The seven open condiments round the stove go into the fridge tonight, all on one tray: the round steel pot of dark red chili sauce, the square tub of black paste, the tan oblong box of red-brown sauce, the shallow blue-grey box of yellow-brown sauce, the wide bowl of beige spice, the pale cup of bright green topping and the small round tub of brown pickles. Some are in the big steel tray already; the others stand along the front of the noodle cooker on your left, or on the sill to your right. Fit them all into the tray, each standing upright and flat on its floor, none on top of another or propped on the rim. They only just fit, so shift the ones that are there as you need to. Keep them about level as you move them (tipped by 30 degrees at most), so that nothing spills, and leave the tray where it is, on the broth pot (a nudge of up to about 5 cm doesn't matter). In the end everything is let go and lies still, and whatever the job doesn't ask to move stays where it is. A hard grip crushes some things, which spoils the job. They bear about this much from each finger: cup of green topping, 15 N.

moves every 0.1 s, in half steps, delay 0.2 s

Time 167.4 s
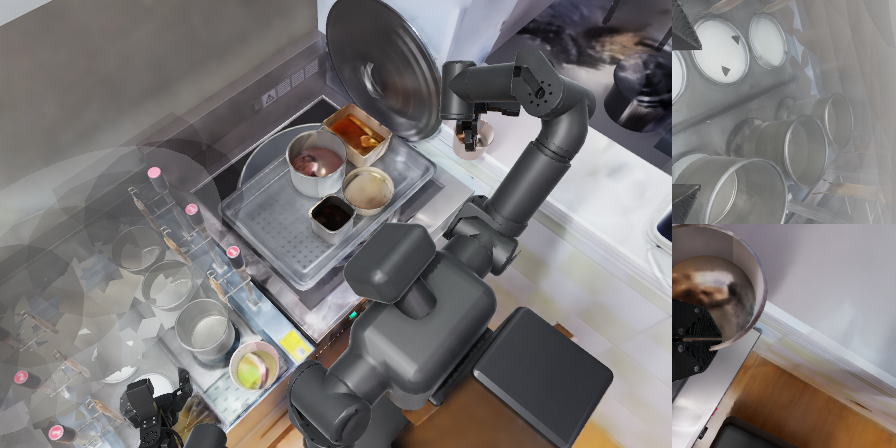C561 R588770461529595509488513402003e600661404 L390796316467557575593505537108e486783243

R477500492500486500498e494494494
R495500497
hold
hold
hold
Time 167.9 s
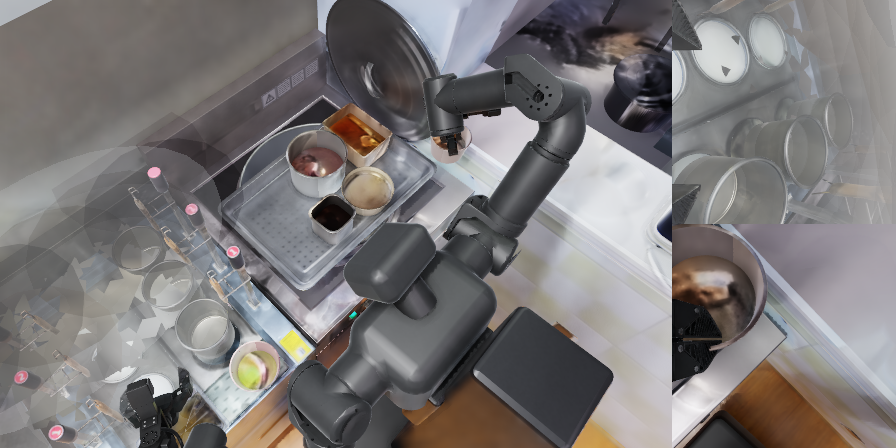C561 R581770458529595513503513401003e596660405 L390796316467557575593505537108e486783243

R491512506501494498498e495506511
R467542521501478496498e478522543
R432584529497462493498e462546578
R408616525495454497498e456570595
R404628510494454501498e461582592
R417614495494464506498e473578573
R446578488494478506498e483556547
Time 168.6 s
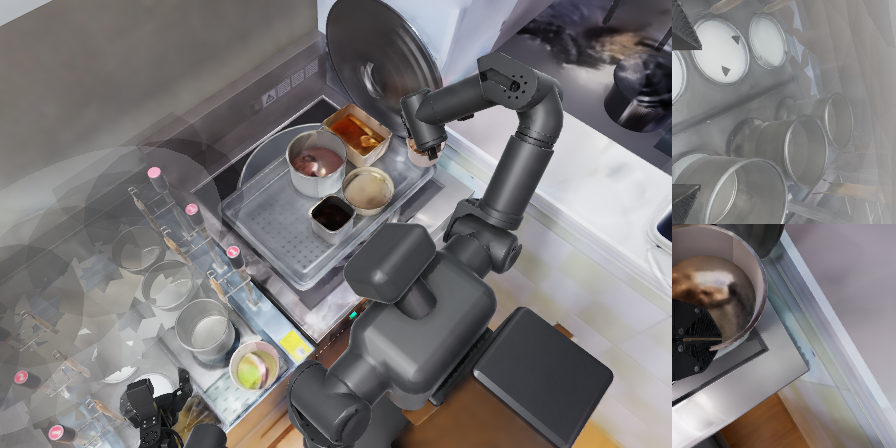C561 R564790466525594524534514407003e590669417 L390796316467557575593505537108e486783243

R477536492496492502498e494526520
R495510497
hold
hold
hold
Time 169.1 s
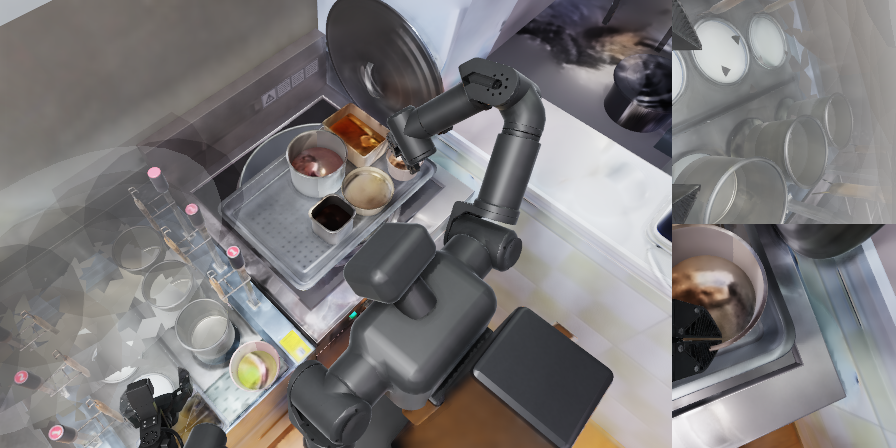C561 R558799465521595524543513411003e587678425 L390796316467557575593505537108e486783243

R500512500
R497524501
R498528499
R499526497
R501524498
R502518497
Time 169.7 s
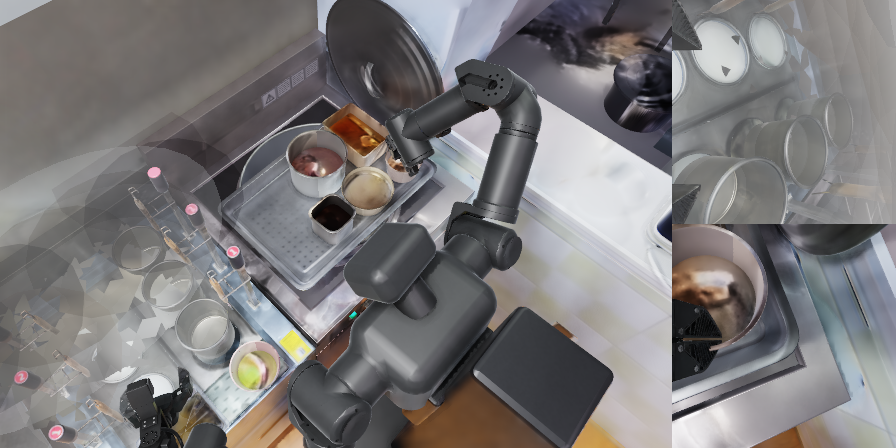C561 R557804466521595524543513411003e586680427 L390796316467557575593505537108e486783243

R501512496
R499502497500500500518
R501496498500500500518
R501484496500500500515
R502476494498500499506
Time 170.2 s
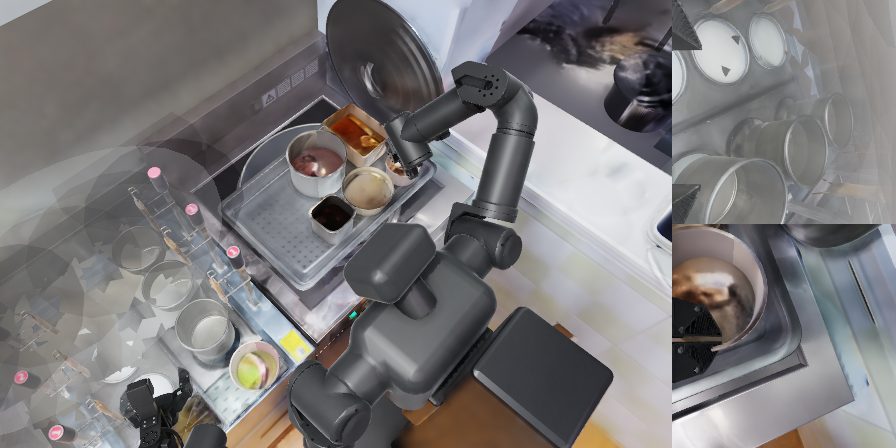C561 R557806466521595524543513411014e586681428 L390796316467557575593505537108e486783243

R503472495
R502480497
R501480496
R502476494
R502472497
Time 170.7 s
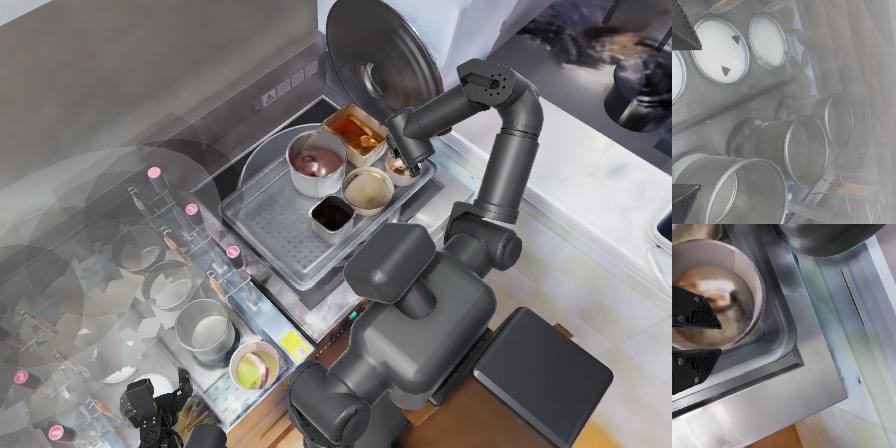C561 R557800465521595524543513410020e587678425 L390796316467557575593505537108e486783243

R502472497
R501472498
R499480497
R501480496
R503476495
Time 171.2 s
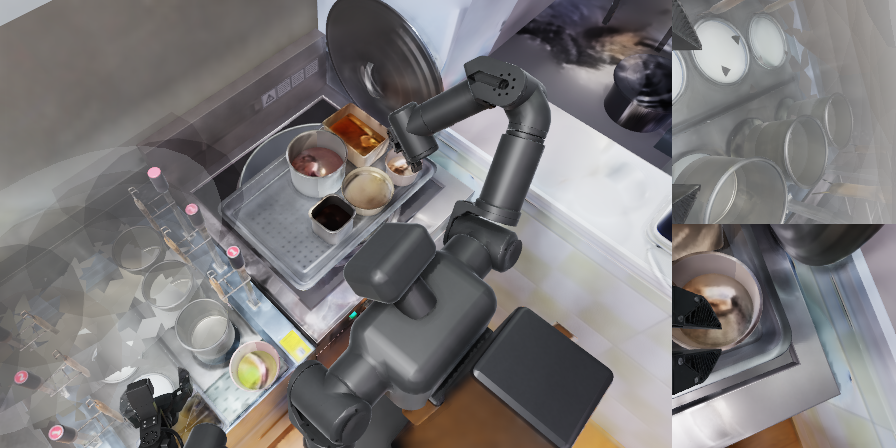C561 R557793465521595524543513411020e589674422 L390796316467557575593505537108e486783243

R502470497
R502470497
R499472497
R499480497
R502480497
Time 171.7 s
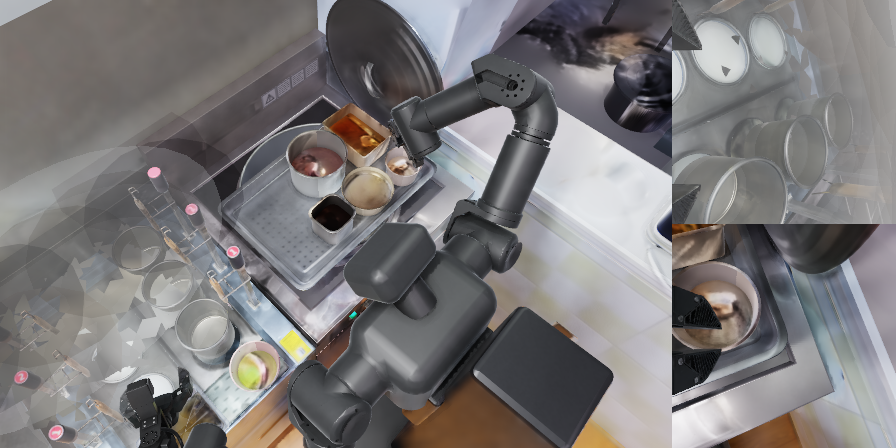C561 R558786464521595524543513410020e591670418 L390796316467557575593505537108e486783243

R503476495
R502472497
R502472497
R502472497
R499480497
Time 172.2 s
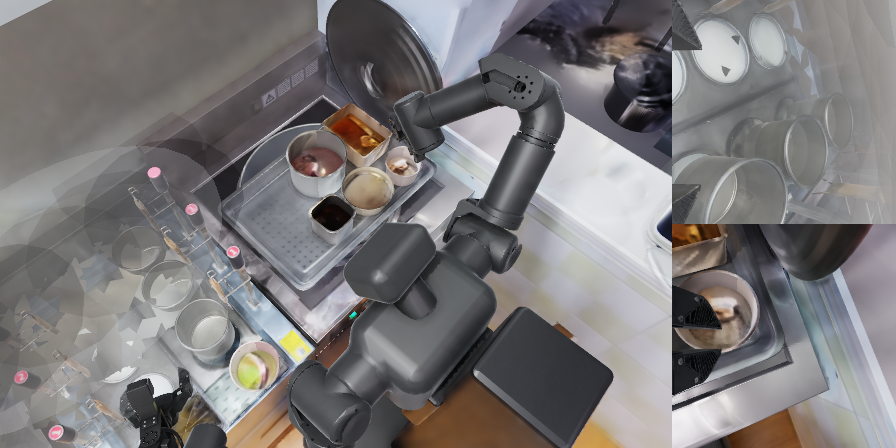C561 R558780464521595524543513411020e592667415 L390796316467557575593505537108e486783243

R499480497
R502476497
R502470497
R502470497
R501472498
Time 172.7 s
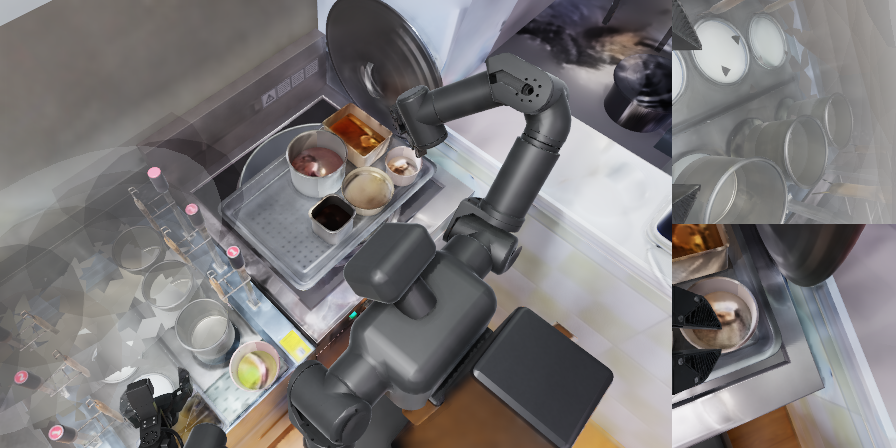C561 R558773464521595524543513410020e594664411 L390796316467557575593505537108e486783243

R501480498
R501492498
hold
hold
hold
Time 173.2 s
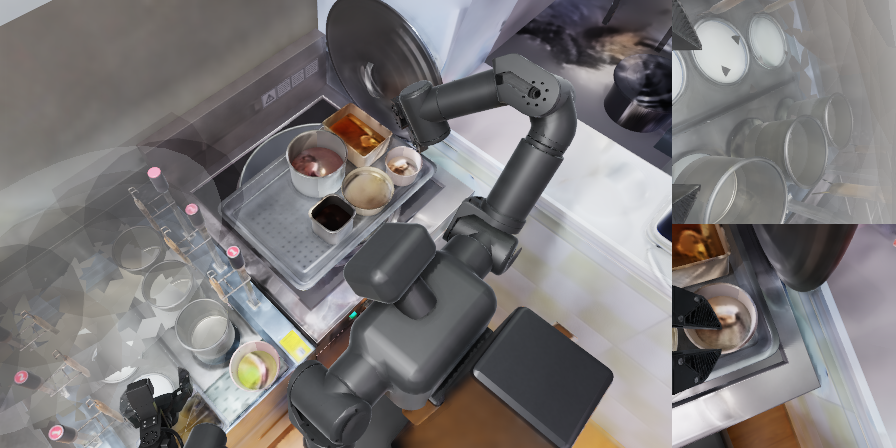C561 R558769464521595524543513411020e595662408 L390796316467557575593505537108e486782242

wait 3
L499502497499502502500e499498497
L501506491496506502500e499492487
L501514481489512505500e495482475
L502520472484518506500e493470464
L506528463480524508500e489462455
L510534456477528509500e488452449
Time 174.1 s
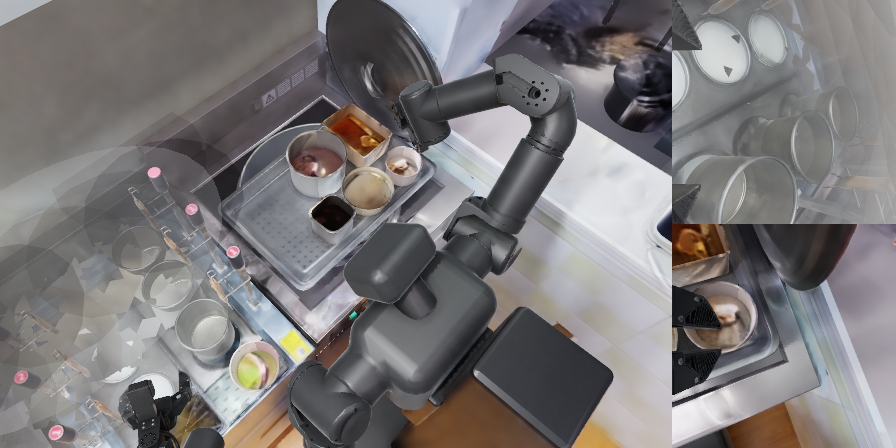C561 R558769464521595524543513411020e595662408 L390798313471560575595510529108e485779238

L516538448474534507500e485446447
L522540442471538504500e480438448
L525542437471542504500e476434450
L532542435469546503500e472430455
L535538430468546501500e470430463
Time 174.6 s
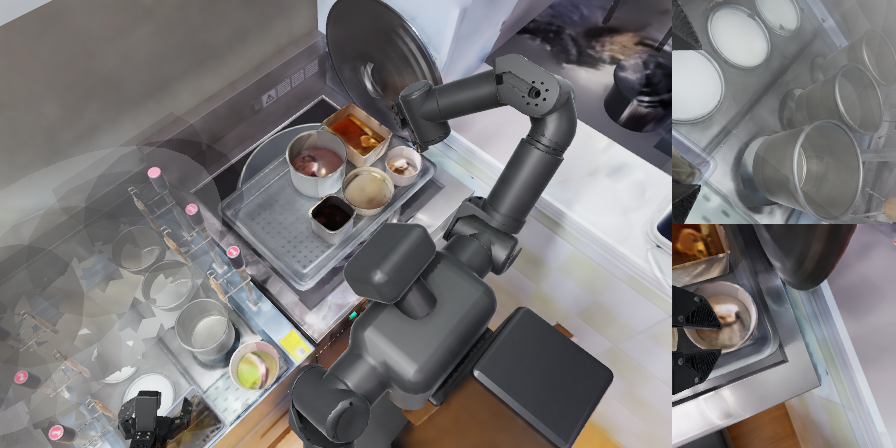C561 R558769464521595524543513411020e595662408 L395806301490574566598521492108e480765226

L538534429469546499500e468432469
L538532429471546497500e467436478
L537528431473544497500e465440484
L532522435476540496500e466448489
L530516441479536496500e470456494
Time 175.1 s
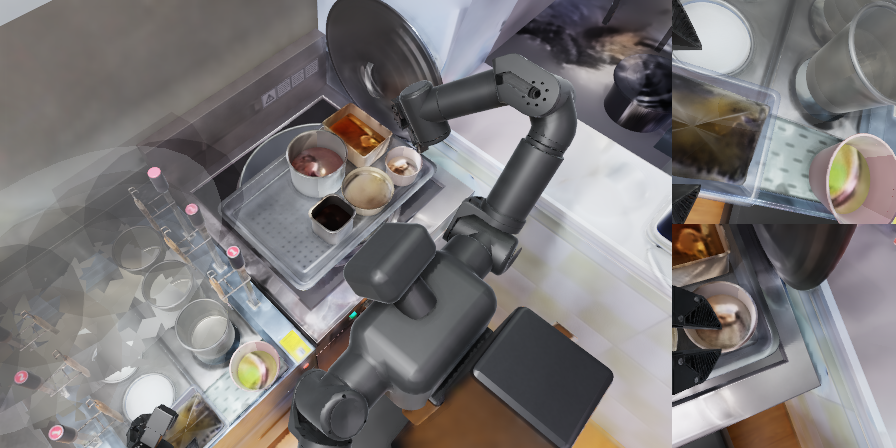C561 R558769463521595524543513411020e595662408 L404814285514589544584513448108e472750219

L523510451482530495500e472464498
L516508462486522496500e478474500
L508506477492512497500e487486501
L502502489e496494499
L501500496
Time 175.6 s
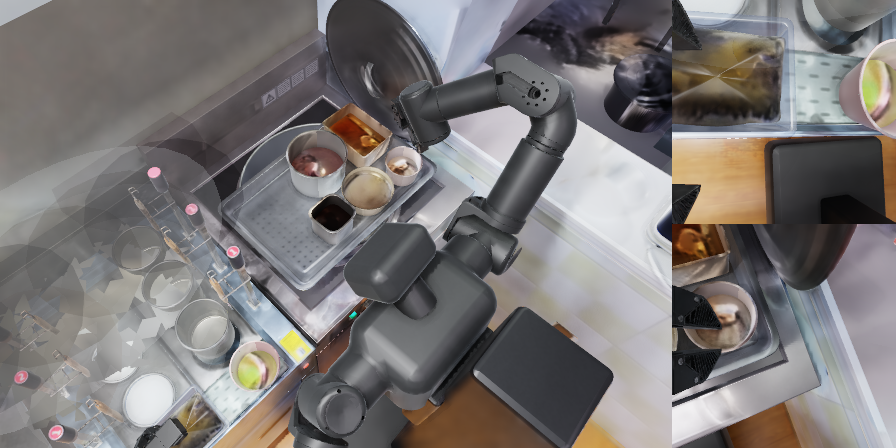C561 R558769463521595524543513411020e595662408 L410817274526593528570502428108e466741218

hold
hold
hold
L502506501500500500460
L502512501500500500460
L502514501500502500460
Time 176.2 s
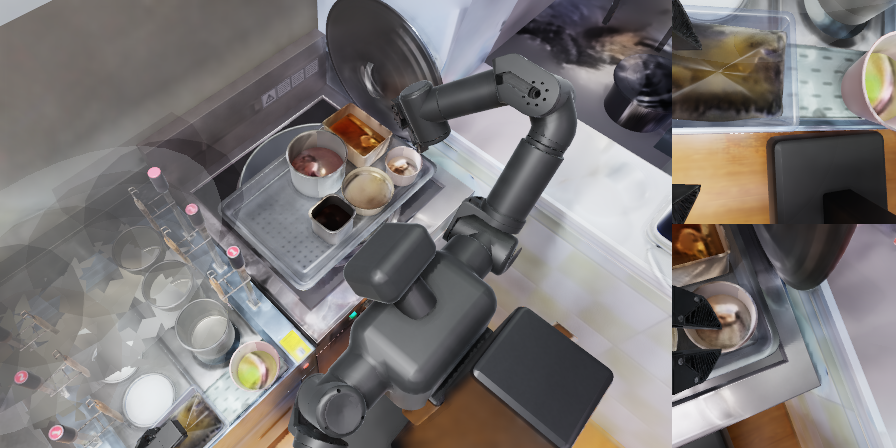C561 R558769463521595524543513411020e595662408 L410817274526593527570502428104e466741218

L501514503500502500460
L499514504500500500460
L501514503500500500461
L501514503500500500475
L501514503500500500488
